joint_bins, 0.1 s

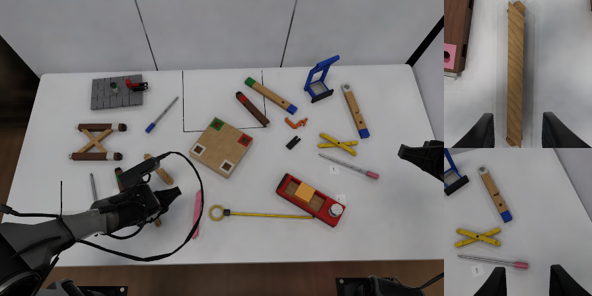R joints -17 49 -54 -1 54 2, 239 -378 318, 66 -22 -72, -31 -95 1, 28. L joints -41 90 -36 25 38 -89, 217 191 58, 20 12 -97, 49 -87 -1, 30. Camera 1 4 861, 43 1 -90, -3 -100 -2

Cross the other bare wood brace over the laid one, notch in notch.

128 128 128 128 128 128 72 140 136 106 116 142 143 80
